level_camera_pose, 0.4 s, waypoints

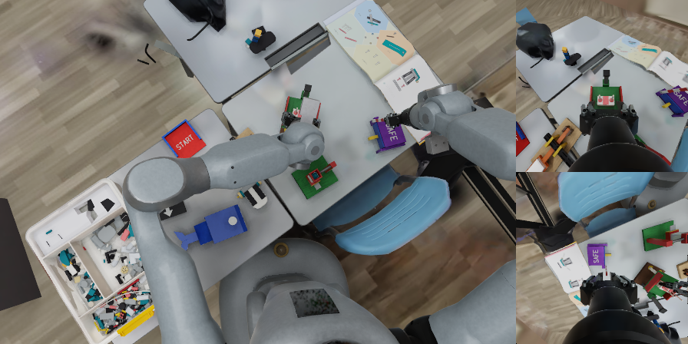R 388 1010 306, -6 97 25, -97 0 -26, 22. L 132 1052 327, 9 87 49, 98 1 -21, 67. Camera 1165, 0 99 15, 100 0 0
R597752326494597525403500474022 L533763332509587549598501479067

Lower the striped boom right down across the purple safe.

R597752326494597525403500475013 L529754323506588548599499488067
